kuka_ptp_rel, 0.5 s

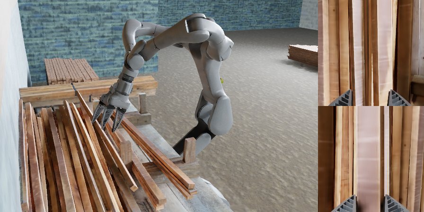R joints 38 -21 -120 -110 81 -61 -21, 463 -39 200, 60 1 -80, 80 0 60, 33. L joints -61 41 139 -115 -54 48 -24, 453 209 270, 41 2 -91, -91 1 -41, 46. Base. Camera 758 1646 908, -34 -88 -34, -93 36 0

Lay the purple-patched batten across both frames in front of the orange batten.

R: PTP_REL {A1 12.71, A2 2.71, A3 -5.07, A4 13.75, A5 -13.86, A6 9.13, A7 49.40}
R: GRIP(0.0)
L: PTP_REL {A1 -3.08, A2 -6.07, A3 -1.59, A4 11.89, A5 0.97, A6 -4.70, A7 -19.42}
L: GRIP(47.3)
